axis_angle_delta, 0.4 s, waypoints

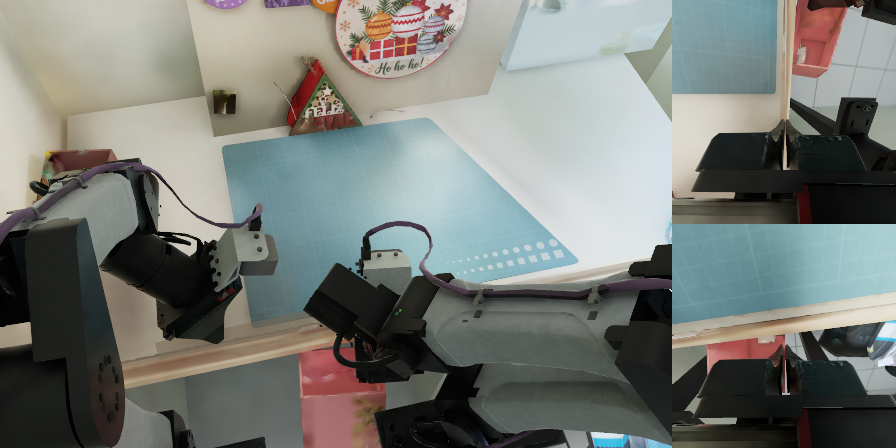R 109 -93 -40, 38 -5 -92, -14 -99 0, 3. L 168 101 33, -19 -54 -82, -97 -5 25, 2. Camera -120 28 706, 52 -13 -85, -21 -98 2

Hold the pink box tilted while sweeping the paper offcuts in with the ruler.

right position: 0.0 0.0 0.0; rotation: -0.97 0.24 -0.01 0.4; gripper: 0.0
left position: -0.8 -0.2 0.2; rotation: -0.53 0.84 -0.05 2.0; gripper: 0.0
